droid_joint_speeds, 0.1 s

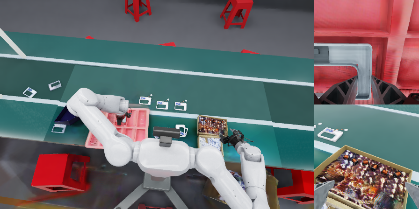R joints 6 49 -32 -119 50 8 33, 254 -410 179, 75 28 -59, 36 -93 1, 82. L joints -29 -44 78 -110 -46 33 -26, 300 340 53, -3 18 -98, -100 -7 1, 16. Camera -152 30 1266, 46 3 -89, 10 -99 2

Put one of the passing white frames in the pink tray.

[0.00, 0.00, 0.00, 0.00, 0.00, 0.00, 0.00, 0.01, 0.06, -0.02, -0.03, 0.05, -0.01, -0.01, 0.00, 1.00]
